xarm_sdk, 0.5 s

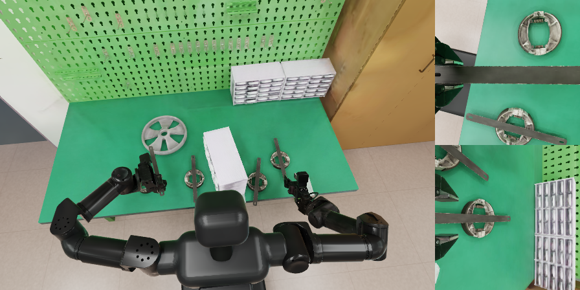R 413 -400 121, 87 2 -50, 3 -100 0, 45. L 357 279 200, 6 -10 -99, 27 -96 11, 23. Camera -119 5 1371, 52 -2 -85, -6 -100 -2
right.set_servo_cartesian([413.0, -400.0, 121.3, 179.8, -60.2, 1.7])
right.set_gripper_position(354)
left.set_servo_cartesian([356.9, 279.5, 199.6, 173.8, -1.5, 16.1])
left.set_gripper_position(183)

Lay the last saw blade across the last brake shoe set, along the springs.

right.set_servo_cartesian([412.9, -399.9, 121.2, 179.9, -60.2, 1.6])
right.set_gripper_position(361)
left.set_servo_cartesian([361.3, 319.5, 156.2, 173.9, -2.0, 16.6])
left.set_gripper_position(0)
